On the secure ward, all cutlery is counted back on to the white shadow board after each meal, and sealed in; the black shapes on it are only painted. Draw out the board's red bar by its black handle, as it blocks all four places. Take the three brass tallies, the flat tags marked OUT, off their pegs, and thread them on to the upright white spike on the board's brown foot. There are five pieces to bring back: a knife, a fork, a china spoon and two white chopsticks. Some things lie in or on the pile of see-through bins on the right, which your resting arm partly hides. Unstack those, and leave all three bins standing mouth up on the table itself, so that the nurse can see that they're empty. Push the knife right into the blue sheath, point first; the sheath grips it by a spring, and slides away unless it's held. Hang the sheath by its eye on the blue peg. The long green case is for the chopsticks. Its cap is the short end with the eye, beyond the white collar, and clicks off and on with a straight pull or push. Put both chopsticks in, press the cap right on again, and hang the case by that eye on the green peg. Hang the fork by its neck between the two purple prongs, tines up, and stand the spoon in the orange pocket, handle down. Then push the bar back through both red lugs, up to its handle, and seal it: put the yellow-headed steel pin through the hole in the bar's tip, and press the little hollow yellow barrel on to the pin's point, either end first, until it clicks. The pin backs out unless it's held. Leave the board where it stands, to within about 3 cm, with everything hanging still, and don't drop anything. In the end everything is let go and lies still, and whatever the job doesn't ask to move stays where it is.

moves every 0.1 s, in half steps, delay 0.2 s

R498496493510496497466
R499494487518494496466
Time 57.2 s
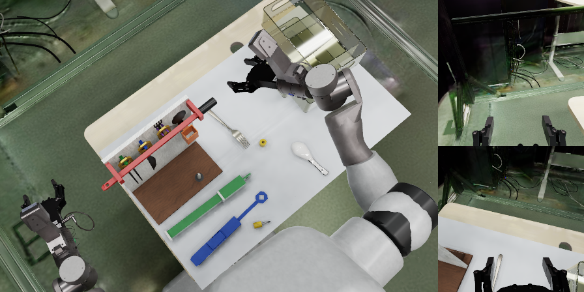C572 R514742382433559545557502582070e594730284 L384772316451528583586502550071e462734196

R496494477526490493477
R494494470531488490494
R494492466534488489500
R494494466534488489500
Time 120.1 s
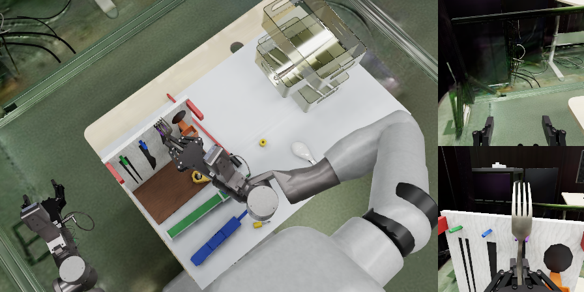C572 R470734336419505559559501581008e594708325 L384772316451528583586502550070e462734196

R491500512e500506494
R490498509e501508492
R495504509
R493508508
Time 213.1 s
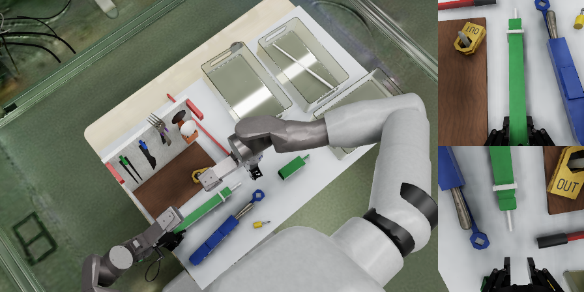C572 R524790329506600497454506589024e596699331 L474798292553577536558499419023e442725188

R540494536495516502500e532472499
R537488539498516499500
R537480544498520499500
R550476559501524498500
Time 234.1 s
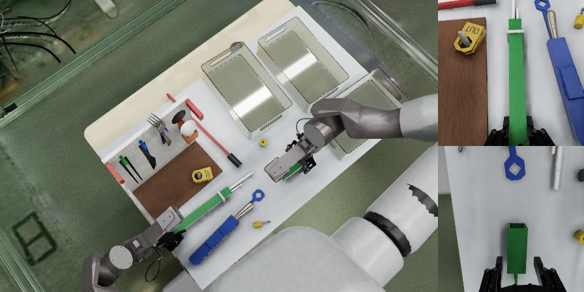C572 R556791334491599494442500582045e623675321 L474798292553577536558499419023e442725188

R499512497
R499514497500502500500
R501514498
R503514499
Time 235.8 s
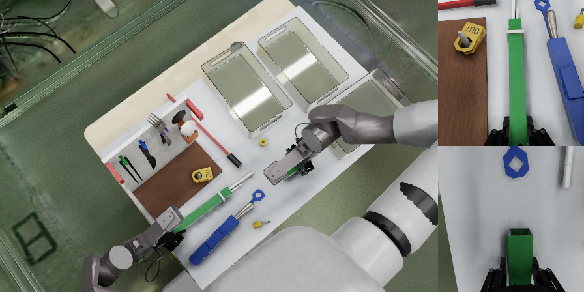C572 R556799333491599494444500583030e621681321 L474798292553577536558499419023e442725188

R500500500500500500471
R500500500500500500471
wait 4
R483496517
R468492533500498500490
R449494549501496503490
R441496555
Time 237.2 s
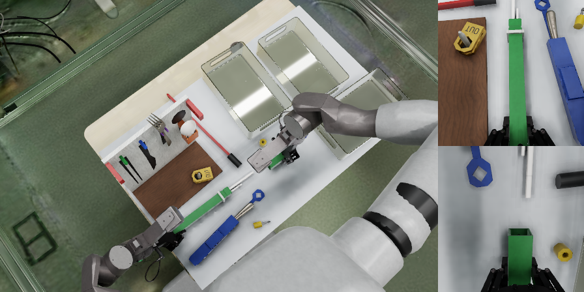C572 R544798341492599494442501582030e615691322 L474798292553577536558499419023e442725188

R455500471
R456500469
R459500467
R459500467
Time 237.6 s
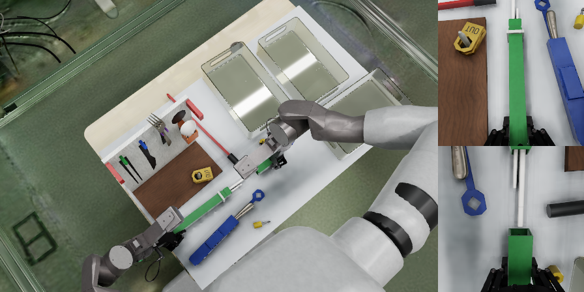C572 R536798337492600494443500582030e611696322 L474798292553577536558499419023e442725188

R461500468
R461500468
R463500469
R468500471
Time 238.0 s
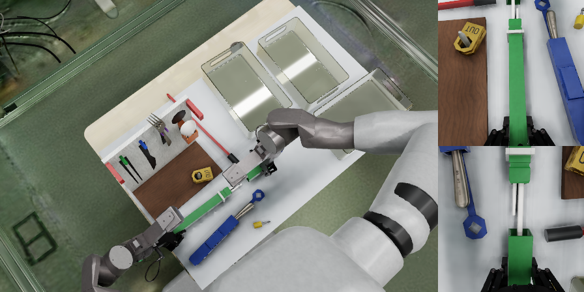C572 R529799332492599494443500582030e608701322 L474798292553577536558499419023e442725188

R474500478
R484500486
R500500500
R500500500500500500490
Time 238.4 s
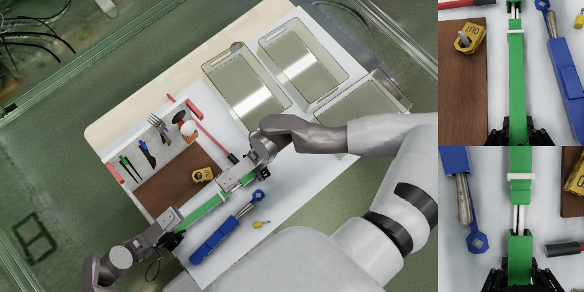C572 R526799329492599494443500582030e606703322 L474798292553577536558499419023e442725188

R507500505
hold
hold
hold
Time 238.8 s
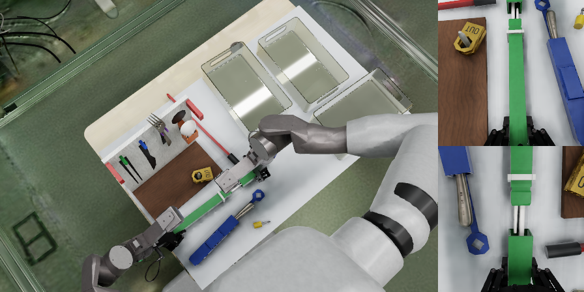C572 R526799329492599494443500582030e605703322 L474798292553577536558499419023e442725188

R493498495
R490496492500496500490
R492498493
R489498494
R487498495
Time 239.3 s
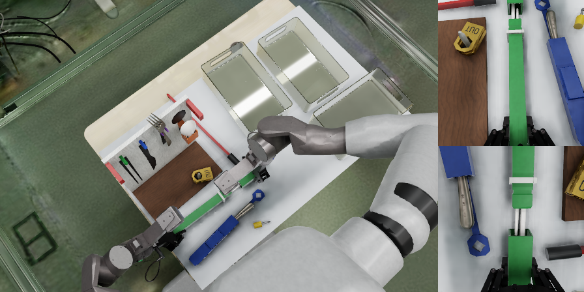C572 R525798328492600494441501581030e605704322 L474798292553577536558499419023e442725188

R487498495
R487498495
R488498493
R489498494
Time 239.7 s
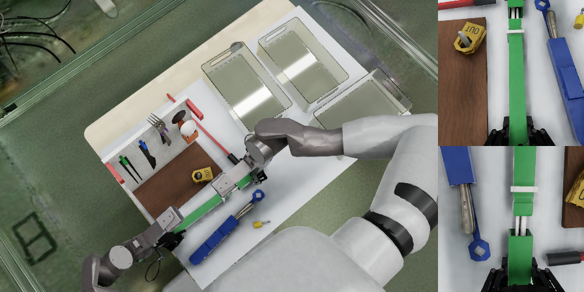C572 R523798327492599494441500581030e603705322 L474798292553577536558499419023e442725188

R489498494
R486498493
R486498493
R491498496
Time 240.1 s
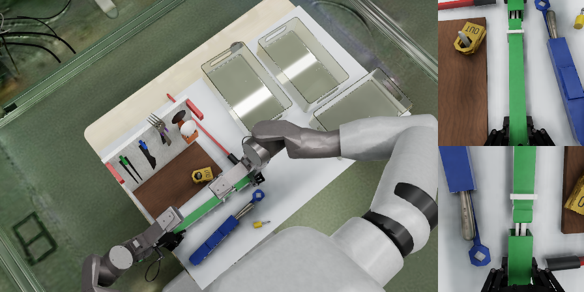C572 R521798326492600494441500581030e602706322 L474798292553577536558499419023e442725188

R497498501
hold
hold
R493500502
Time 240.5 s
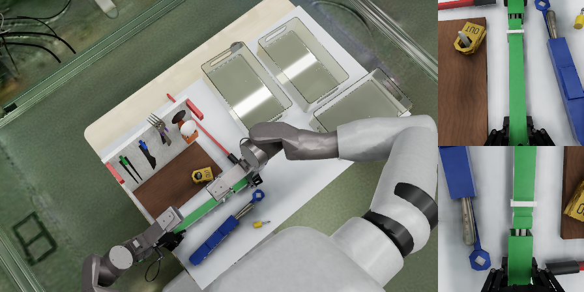C572 R520798325492599494441500581030e601706322 L474798292553577536558499419023e442725188

R489500500
R486500497
R487500495
R491500496
R493500495
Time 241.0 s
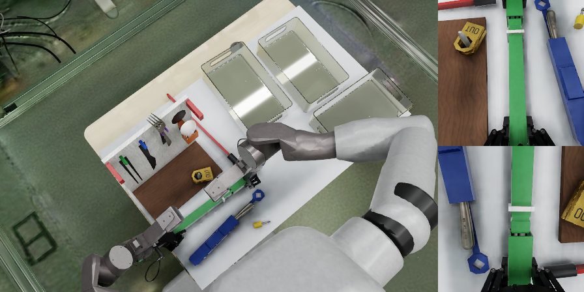C572 R518798324492599494441500581030e600707322 L474798292553577536558499419023e442725188

R491500495
R491498495
R489498494
R487498495
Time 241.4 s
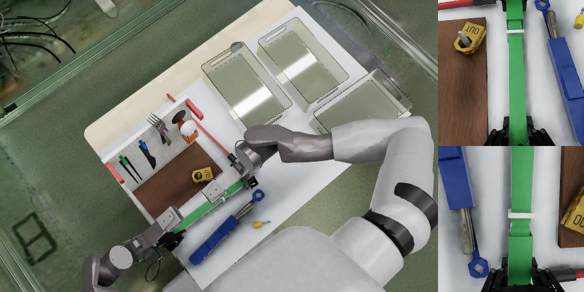C572 R517798323492599494441500581030e598708322 L474798292553577537558499419023e442725188

R486500493
R486500493
R486500491
R488498493
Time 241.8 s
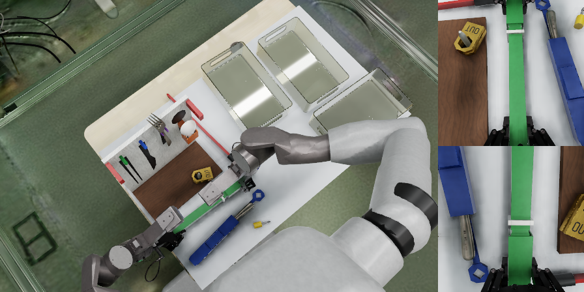C572 R515799322492599494441500581030e597709322 L474798292553577537558499419023e442725188

R488498493
R488500493
R488500493
R488500493
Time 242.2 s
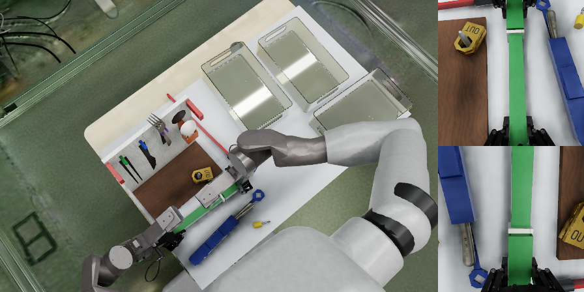C572 R513798320492599494441500581030e595710322 L474798292553577537558499419023e442725188

R485498490
R500500500
R500500500500500500490 L504500501
L504500500
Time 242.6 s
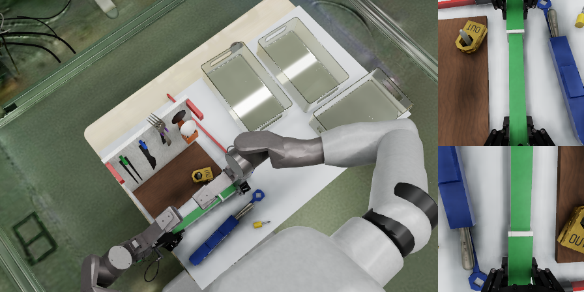C572 R512798320492600495441500581030e594711322 L474798292553577537558499419023e442725188

L504500500
L504500501
L504500501
R498500499500500500514 L504500500
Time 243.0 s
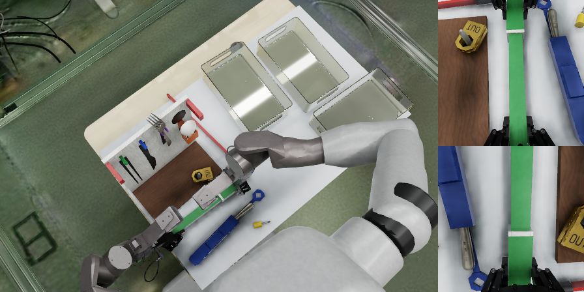C572 R512798320493600495442500581030e594711322 L474798292553577537558499419023e442725188

R498500499500500500513 L504500500
R498500499500500500511 L504500501
L504500501
L504500500
L504500500
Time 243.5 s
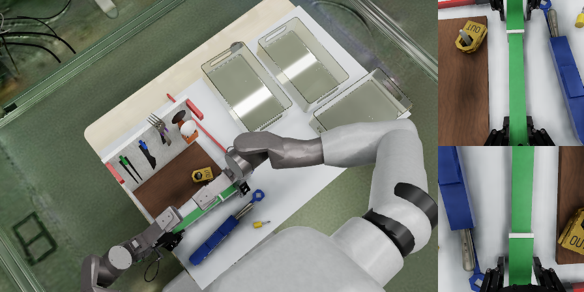C572 R512798320493600494442500581041e594711323 L474798292553577537558499419023e442725188

L504500501
L504500501
L504500500
R502472501 L504500500
R502442501
R491428496489504511500
R486432493477508521500
R491448495474512524500
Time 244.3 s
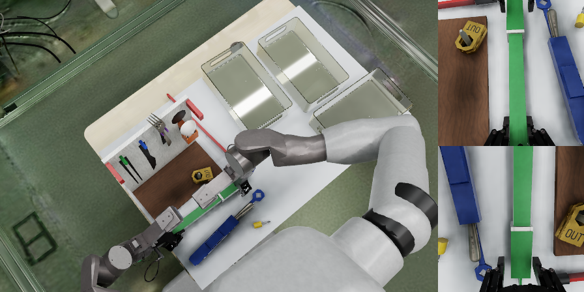C572 R511790319491599491443502582041e597708323 L474798292553577537558499419023e442725188

R495462492473512522500
R494468487473514522500e538480489
R493470491473516522500e537482486
R498472493474518518500
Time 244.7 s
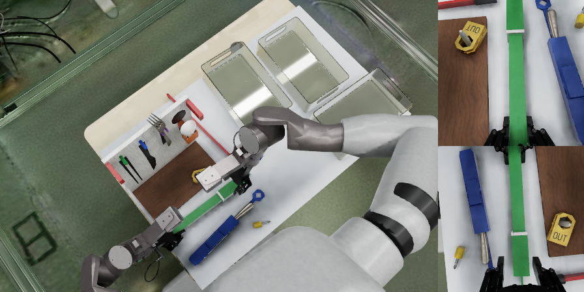C572 R508780316472592472449510585041e605705321 L474798292553577537558499419023e442725188

R496472492474520518500
R496474492478518518500
R498480493482518515500
R499480491482518513500
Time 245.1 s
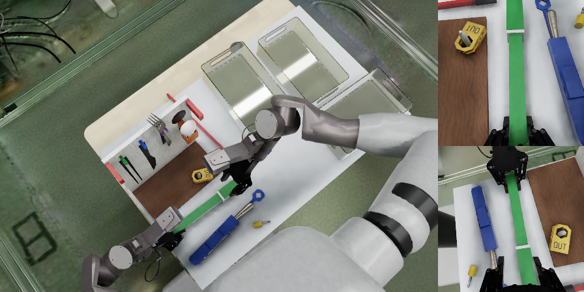C572 R506774314456581461457519588041e611702318 L474798292553577537558499419023e442725188

R497480490482518513500
R495476490480522514500
R494472487478526513500
R495472485478526513500 L500480500504494495490
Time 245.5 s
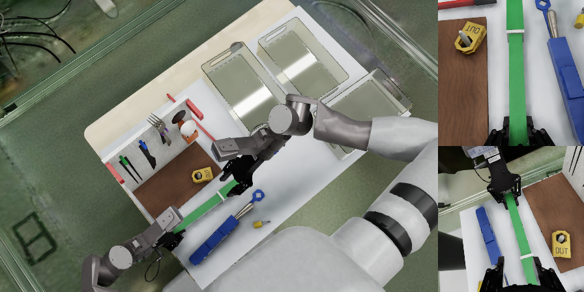C572 R505769313442570458468528591041e616701314 L474798292553577537558499419023e442725187

R495470485478526513500 L501458498511488489490
R497476486481526510500 L496456499519480484490
R498480489485522507500 L495466496522476481490
R497478486483522504500 L498476489520476480490
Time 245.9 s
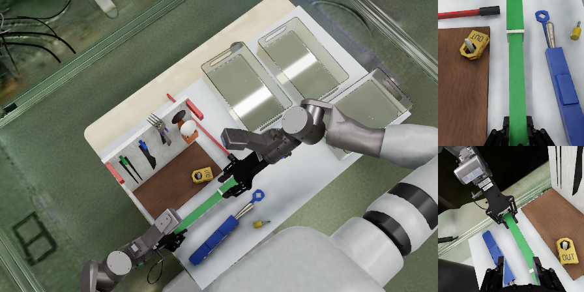C572 R503763311428558462483539591041e621699308 L475792292556569546564500423023e444724182

R492474486483524506500 L497474490520476480490
R493472485481528506500e520508446 L496474492520476480490
R493472485481532506500e522510436 L496474492520476480490
R491468484479534505500 L496476492521476478490
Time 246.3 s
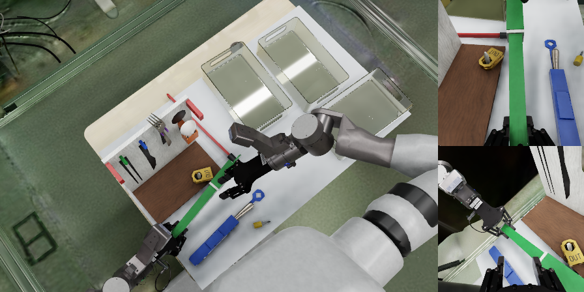C572 R501758309420551469497549587041e625699301 L476787291556552565576499435023e451723171

R494468483478532502500 L496476492521476478490
R491468484478532500500 L495480490518474479490
R490468486479534499500 L496478492519474477490
R480474484481532499500 L498478493521476478490
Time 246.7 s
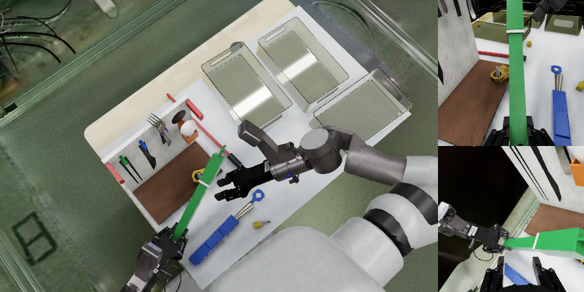C572 R500752307414547482516561578041e628702288 L476781290550532580586496449023e458722165

R471480485481530499500 L496480492520476480490
R477486487487518501500 L496490494511486489490
R478494490495506502500 L495498496505492493490
R477504498 L491494501506494496490
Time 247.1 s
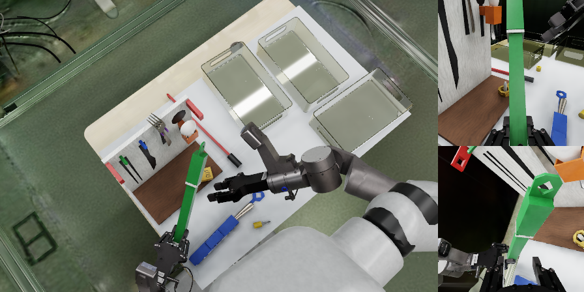C572 R496749305412546493531569565041e627706278 L477777288541515590591489460023e465722162

R477506498 L494496500503494497490
R483506500 L496496500503496499490
R485506499 L495494502503496497490
R487506500499502502500 L493492502505496498490
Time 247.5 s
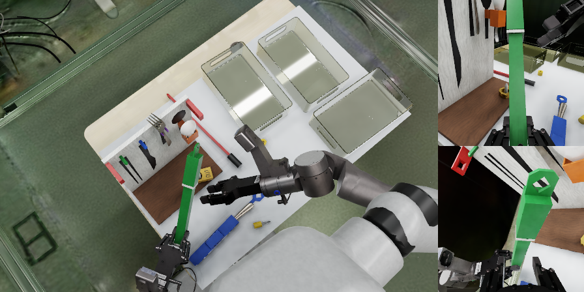C572 R492750304411546494531569565041e624709277 L477776288539512591592487463023e468722162

R487504500 L494496500503496499490
R487504500 L494498500503496499490
R491502501 L493496502
R496502500 L493498502
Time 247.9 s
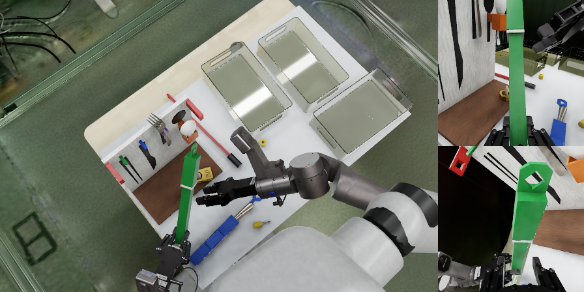C572 R489751304411545494531570565041e622711277 L477775288537509592592486464023e469722161

L493500502
L493498502
L493498502
L493498502
